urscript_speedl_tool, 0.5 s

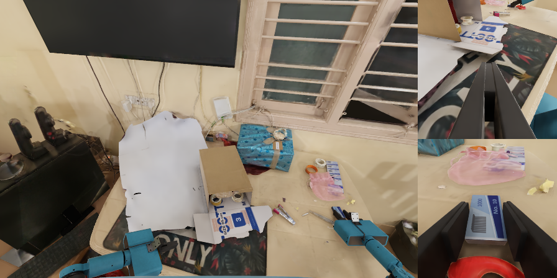R 571 813 435, 0 43 90, 100 0 0, 33. L -126 747 283, 78 46 41, 47 0 -88, 0. Base. Camera 831, 0 66 75, 100 0 0

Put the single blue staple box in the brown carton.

speedl(in_tool([0.068, -0.040, -0.048, -0.02, 0.00, 0.00]), a=5) # right
rq_move(159) # right
speedl(in_tool([0.000, 0.000, 0.000, 0.00, 0.00, 0.00]), a=5) # left
rq_move(255) # left
set_base([0.000, 0.000, 0.000])
